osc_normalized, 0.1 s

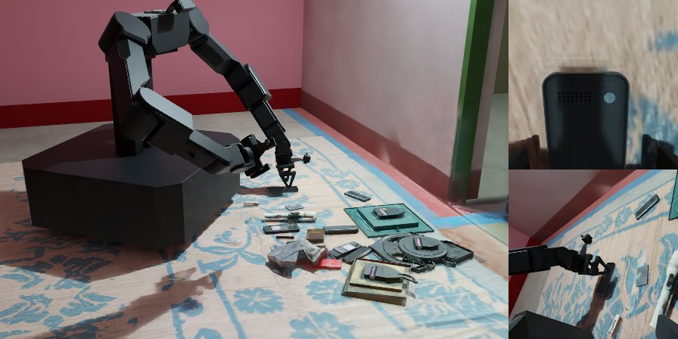R 409 -107 329, 23 95 -21, 54 -30 -78, 73. L 333 408 39, 12 7 -99, 43 -90 -1, 71. Camera 952 -1662 883, -33 88 -34, 94 35 0

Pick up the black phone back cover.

[0.006, -0.049, 0.074, 0.065, 0.005, -0.049, -0.48, 0.000, 0.000, 0.000, 0.000, 0.000, 0.000, -0.43]
